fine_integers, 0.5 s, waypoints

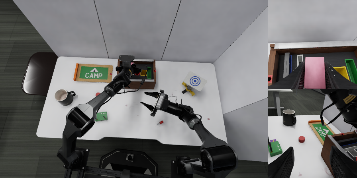R 310 -58 236, 35 92 -19, 94 -34 11, 49. L 524 31 206, 76 -11 -64, -6 -99 10, 24. Camera 52 -18 996, 37 3 -93, 7 -100 0
31015,-5836,23600,-16010,-12315,-14181,4934,52386,3132,20553,27429,-209,12660,2445

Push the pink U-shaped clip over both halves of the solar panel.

31017,-5830,23528,-16069,-12250,-14168,5078,53479,7618,15753,31450,-1145,13161,0
